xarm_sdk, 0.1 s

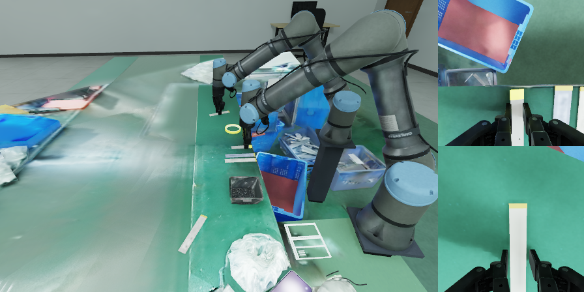R 651 -503 14, 0 0 -100, -55 83 0, 34. L 456 -141 14, -1 1 -100, -22 98 1, 18. Camera 443 797 642, 13 -82 -56, -99 -15 -1
right.set_servo_cartesian([651.2, -503.4, 14.1, -179.9, 0.2, -146.6])
right.set_gripper_position(327)
left.set_servo_cartesian([455.7, -141.3, 14.3, 179.6, -0.4, -167.3])
left.set_gripper_position(179)

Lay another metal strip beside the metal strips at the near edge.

right.set_servo_cartesian([650.7, -503.6, 12.9, -180.0, 0.1, -146.5])
right.set_gripper_position(312)
left.set_servo_cartesian([454.7, -141.1, 13.6, 179.5, -0.4, -167.3])
left.set_gripper_position(107)
